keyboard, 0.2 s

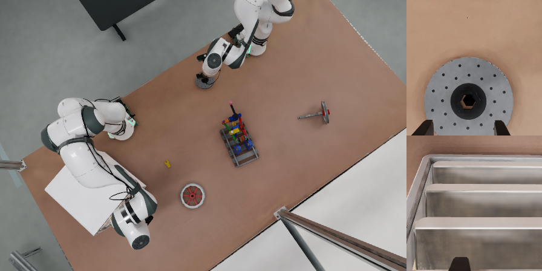R -403 1231 -117, -43 82 37, -62 3 -79, 0. L 8 1333 623, -9 97 24, 94 0 34, 54. Camera 1466, -1 98 18, 100 1 0

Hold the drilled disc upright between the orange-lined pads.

-
